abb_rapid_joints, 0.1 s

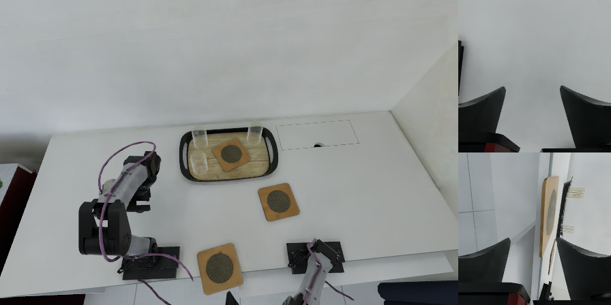R joints 137 149 97 -74 68 43, -144 22 0, 79 53 -31, 31 9 95, 73. L joints -3 85 54 -73 -36 -113, 199 371 91, -17 59 -79, 97 26 -1, 86. Camera -105 34 962, 51 -3 -86, -3 -100 1
T_ROB_R: MoveAbsJ [137.4,148.5,97.3,-74.4,67.8,43.4], vmax, fine, tool0;
T_ROB_R: g_MoveTo 73.1;
T_ROB_L: MoveAbsJ [-3.2,85.5,54.2,-73.1,-35.5,-112.7], vmax, fine, tool0;
T_ROB_L: g_MoveTo 86.4;

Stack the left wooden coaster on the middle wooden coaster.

T_ROB_R: MoveAbsJ [136.3,146.0,95.7,-72.5,69.7,39.8], vmax, fine, tool0;
T_ROB_R: g_MoveTo 73.7;
T_ROB_L: g_MoveTo 86.8;
